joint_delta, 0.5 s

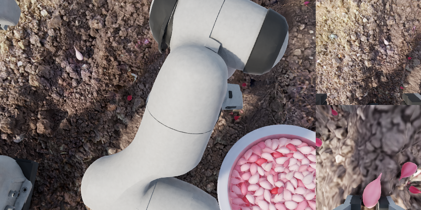R joints -13 46 -4 -153 6 203 16, 309 -339 28, 2 -10 -99, 13 -99 10, 16. L joints -1 -38 0 -160 0 121 45, 326 205 419, -2 0 -100, -1 -100 0, 78. Camera -9 -225 1161, 26 3 -96, 13 -99 0

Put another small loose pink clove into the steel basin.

R475232425366464362425496
